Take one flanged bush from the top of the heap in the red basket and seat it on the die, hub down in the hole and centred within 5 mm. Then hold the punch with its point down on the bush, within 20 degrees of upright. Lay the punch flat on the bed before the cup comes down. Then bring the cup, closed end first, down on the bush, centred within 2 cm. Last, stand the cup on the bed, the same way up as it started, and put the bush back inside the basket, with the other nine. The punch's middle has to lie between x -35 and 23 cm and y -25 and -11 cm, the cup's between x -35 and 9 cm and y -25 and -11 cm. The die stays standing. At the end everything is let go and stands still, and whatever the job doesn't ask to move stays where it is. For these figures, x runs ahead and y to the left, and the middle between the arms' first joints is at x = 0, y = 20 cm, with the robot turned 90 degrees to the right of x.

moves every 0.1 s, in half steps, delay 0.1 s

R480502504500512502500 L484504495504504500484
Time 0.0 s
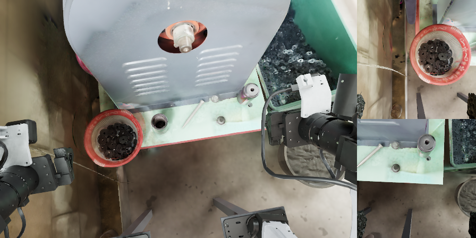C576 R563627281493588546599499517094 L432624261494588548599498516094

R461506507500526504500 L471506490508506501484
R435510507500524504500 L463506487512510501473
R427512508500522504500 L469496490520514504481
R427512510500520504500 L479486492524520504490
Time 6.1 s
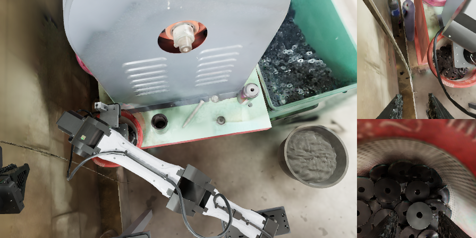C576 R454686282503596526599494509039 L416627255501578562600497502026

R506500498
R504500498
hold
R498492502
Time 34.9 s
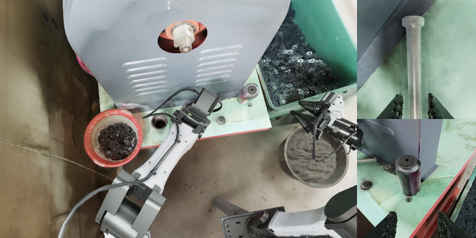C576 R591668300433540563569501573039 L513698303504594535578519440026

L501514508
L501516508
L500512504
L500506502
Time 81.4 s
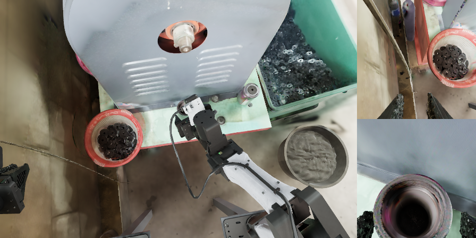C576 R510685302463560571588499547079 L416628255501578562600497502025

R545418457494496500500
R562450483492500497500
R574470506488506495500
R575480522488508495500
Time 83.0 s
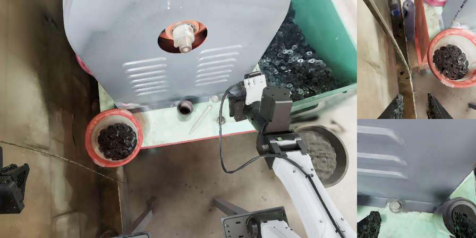C576 R550668312483562576597499523062 L416628255501578562600497502025

R538494531500504500500
R526496524500500502483
R518494521500500502483
R516494521502498502491
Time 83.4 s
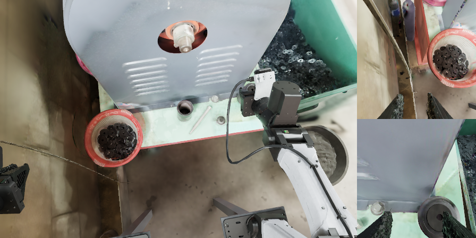C576 R557670315488564576599499517044 L416628255501578562600497502025

R512492521502498502500
R510492521
R508488521504498502500
R510486523
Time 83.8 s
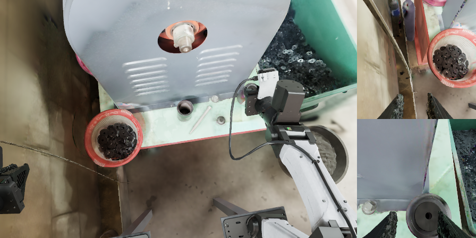C576 R560673315489566574599499515039 L416628255501578562600497502025

R510484523504498500500
R506482523
R500480522506496500500
R499482518506496500500
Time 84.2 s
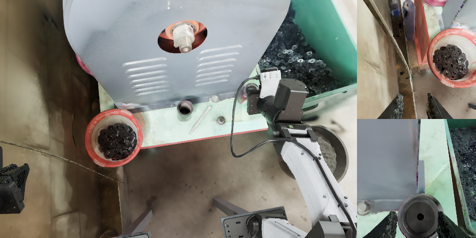C576 R562673316490567574599500513039 L416628255501578562600497502025

R499482518506496500500
R499482518506496500500
R499482518506496500500
R497482516506496500500
R497486510
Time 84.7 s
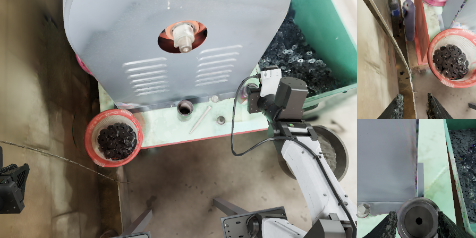C576 R562672317490566575599499514039 L416628255501578562600497502025

R498492506
R498496502
hold
hold
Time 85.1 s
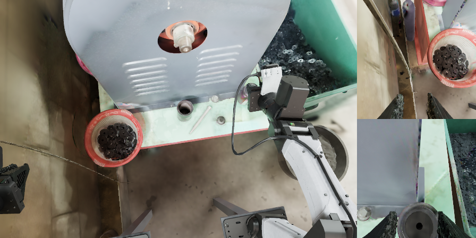C576 R562671318489565575599499515039 L416628255501578562600497502025

R502508498
R504516496
R504522494
R505530490
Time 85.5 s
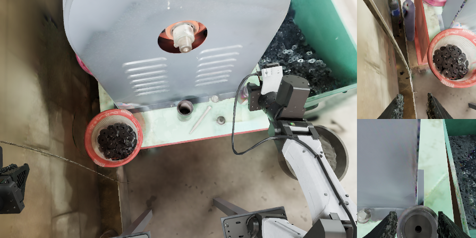C576 R562671319489563577599499515039 L416628255501578562600497502025

R503540486
R501544482492500501500
R502548480492500501500
R500546480492500501500
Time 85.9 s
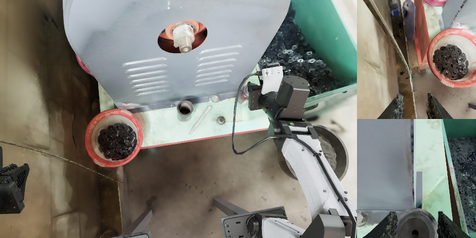C576 R563672320489562577599499515039 L416628255501578562600497502025

R499542482494500502500
R499538482492500501500
R499532482494500500500
R499530482492500499500
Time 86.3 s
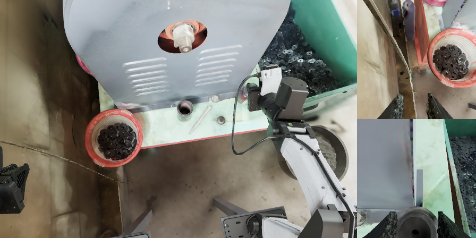C576 R563674320488562577599499516039 L416628255501578562600497502025

R500530480492500499500
R500530480492502499500
R499526482492502499500
R501516490
